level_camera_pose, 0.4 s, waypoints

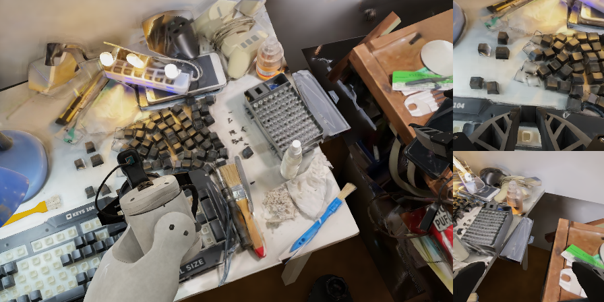R 317 766 399, -55 60 59, 73 0 68, 82. L -147 880 320, -26 83 50, 89 1 45, 14. Camera 952, 0 91 40, 100 0 0
R579691350445560559573500568082 L463720330474583550589501545014

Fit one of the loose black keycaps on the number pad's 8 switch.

L476721324477582553592500540000
